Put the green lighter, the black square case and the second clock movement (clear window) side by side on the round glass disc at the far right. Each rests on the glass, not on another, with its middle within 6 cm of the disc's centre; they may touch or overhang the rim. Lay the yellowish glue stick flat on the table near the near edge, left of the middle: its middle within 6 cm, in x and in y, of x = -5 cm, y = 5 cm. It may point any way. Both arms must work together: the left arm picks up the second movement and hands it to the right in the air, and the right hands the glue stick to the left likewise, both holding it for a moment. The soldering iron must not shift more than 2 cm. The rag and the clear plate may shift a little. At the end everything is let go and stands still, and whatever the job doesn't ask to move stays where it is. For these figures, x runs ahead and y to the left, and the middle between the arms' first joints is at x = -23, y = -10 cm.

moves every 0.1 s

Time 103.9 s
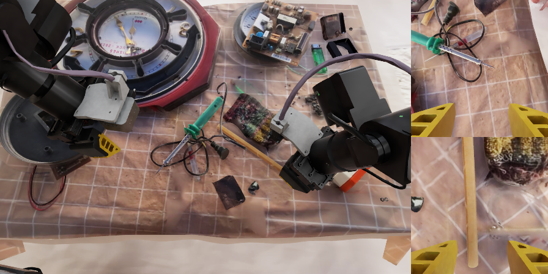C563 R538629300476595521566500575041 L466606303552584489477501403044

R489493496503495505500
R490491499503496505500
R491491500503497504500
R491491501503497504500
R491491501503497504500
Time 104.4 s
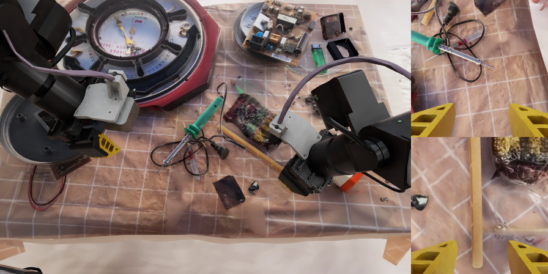C563 R538630299475595521565501576041 L466606303552584489477501403044

R492491501504497504500
R493492500503497504500
R495496499501498502500
R497499499
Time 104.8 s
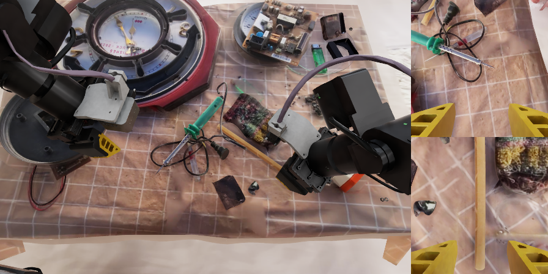C563 R536627300471593523563500577041 L466606303552584489477501403044

hold
hold
hold
R500508501
R499517502
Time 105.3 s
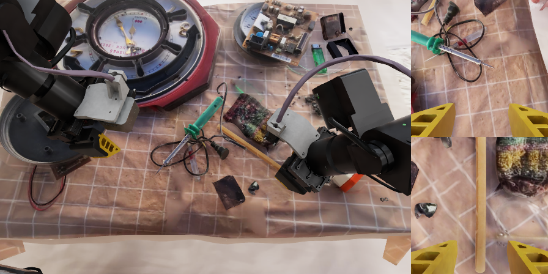C563 R535627301470592525563499577041 L466606303552584489477501403044

R499523500
R500526496496501498500
R501522496497501499500
R501519498498502499500
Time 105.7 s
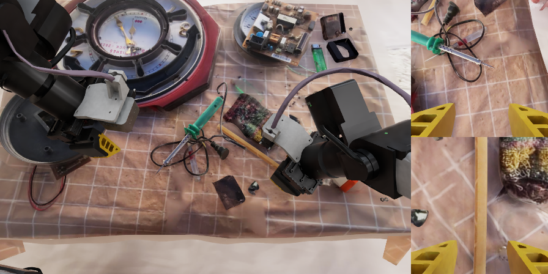C563 R534633301470592525563499578041 L466606303552584489477501403044

R502517498497502499500
R501516498497502498500
R502513498497502499500
R502510497497502499500
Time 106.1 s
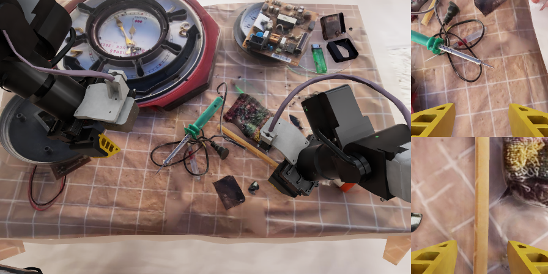C563 R534636301470592525562499578041 L466606303552584489477501403044

R503507497497502499500
R503506498498502499500
R503506498498502499500
R503506498498502499500
R502506498498502499495
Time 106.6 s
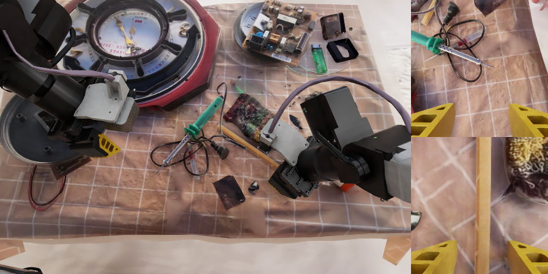C563 R534637301470593524563500578041 L466606303552584489477501403044

R502504500499502499495
R502504499499501499492
R502504498499501499492
R503504498498500498492
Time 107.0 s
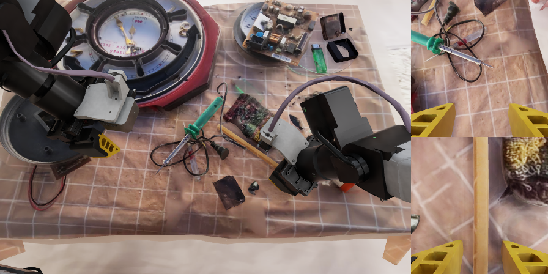C563 R534637301470592524564500577031 L466606303552584489477501403044

R503504497498500498492
R503503497498500498492
R503503497499500498492
R503503498499500499492
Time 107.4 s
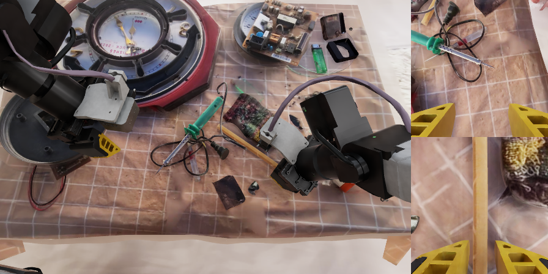C563 R534637301470592525564500577018 L466606303552584489477501403044

R503503497498500499492
R502503497498500499493
R501503497499500499494
R501503497499500499495
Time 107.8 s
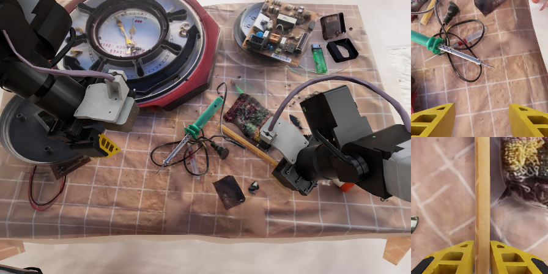C563 R534637301470592525564500577011 L466606303552584489477501403044

R502503496498500499495
R503503496498500499495
R508499496499500499506
R513495495
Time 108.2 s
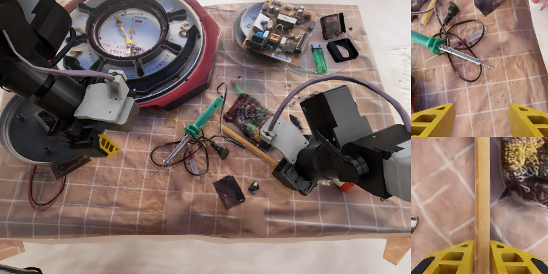C563 R534637301470592524564501577011 L465606303552584489477501403044

R517490493
R518485494
R514473498503499500500
R510462502505499501500
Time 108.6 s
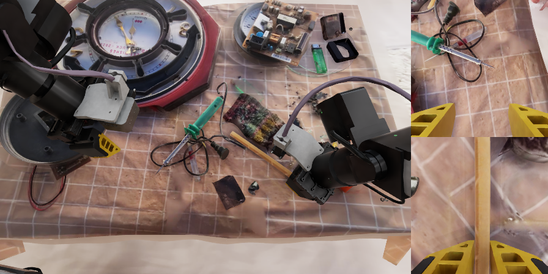C563 R541636295474595516565505576011 L465606303552584489477501403044

R504449508508498502500
R498439516511498503500
R495443522513498504500
R486448518513493504500 L513498499
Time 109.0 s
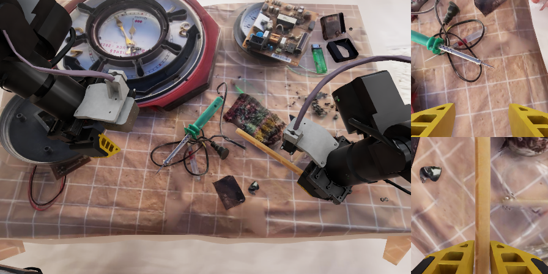C563 R542625293475596515565506576011 L466606303552584488477501403044

R479453511510489504500 L527496499
R467459507510482504500 L537493498500502501500
R461464507511479505500 L538491499500502502500
R466472506509482505500 L528491503
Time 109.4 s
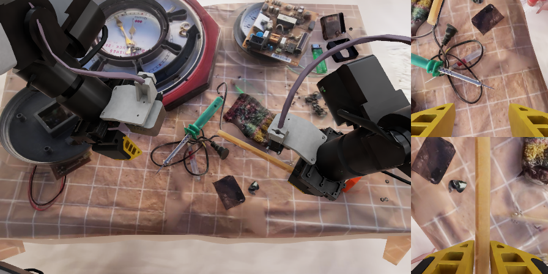C563 R535618292472595513552503585011 L476604301551585486472501404044

R470478505507484505500 L520495504500499502500
R472480505506486505500 L516497504
R472479505506487506500 L515497504501500502500
R474478506506489506500 L513497504
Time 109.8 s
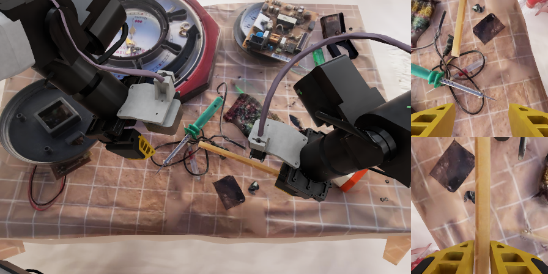C563 R529618291472595509541503591011 L481604301550585485472499404044

R477479507506490506500 L511498504
R478479507506491506500 L509500505
R479480507506491506500 L508500504
R479479507506492506500 L508501504
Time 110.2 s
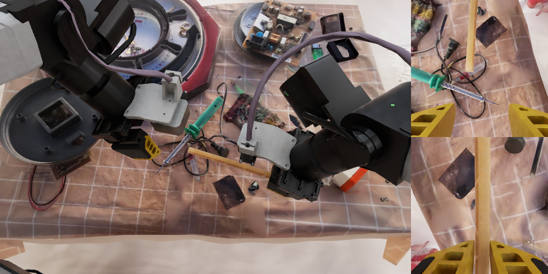C563 R526618290471595508535503594011 L482604301550586485472499404044

R479479508506492507500 L508501503
R480479508505493507500 L507501503
R483480508505494507500 L505501503
R485480508506495506500 L504501503
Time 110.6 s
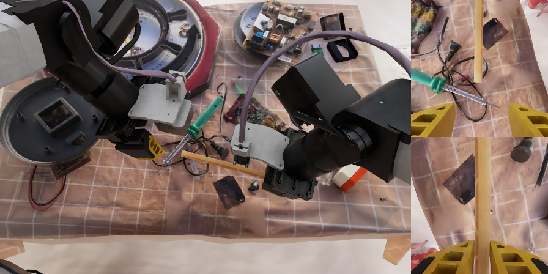C563 R523618290470595506531504595011 L484604301550586486473500404044

R487480508506496506500 L504501503
R488479508506497506500 L504500502
R488479509506497506500 L504500502
R488479509506497506500 L503500502
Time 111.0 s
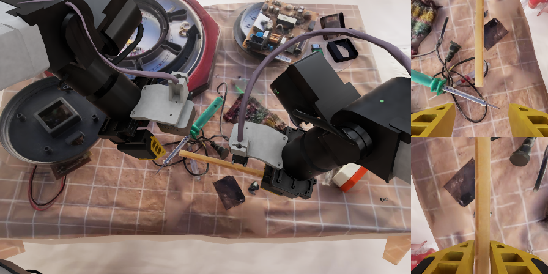C563 R522617290470595506530503595011 L484604301549586486472500404044

R490483506505497506500 L501499503
R494489503503498504500 L501498502
R496492502502499503500 L501498502
R497493502502500502500
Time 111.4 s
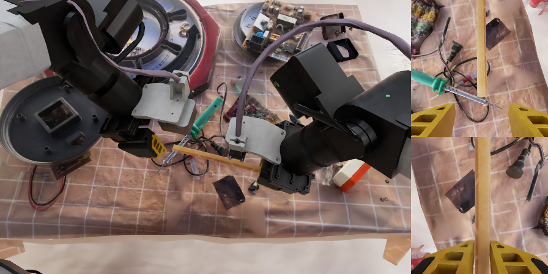C563 R520614292466594508528502596011 L485604302549586486473500404044

R499495501
R500498501
hold
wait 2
L504508498501500502500
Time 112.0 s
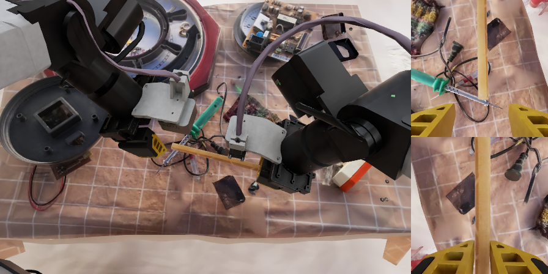C563 R520613292465593509527501596011 L485604302549586487472501404044

L508514497501500503500
L506516494499499504500
L501521491496498504500
L499522491496498504500
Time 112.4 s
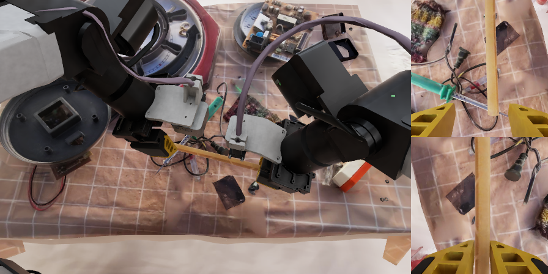C563 R520613292465593509527501596011 L489606303549587490472505404044

L498520491496498504500
L498518491496499503500
L498517491496499503500
L498518491496499503500
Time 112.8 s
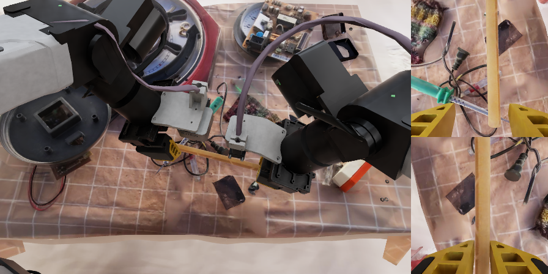C563 R520613292465593509527501596011 L490609303548587490472505404044

L498516491496499503500
L497516491496499503500
L498516491496499502500
L497515491496499502500
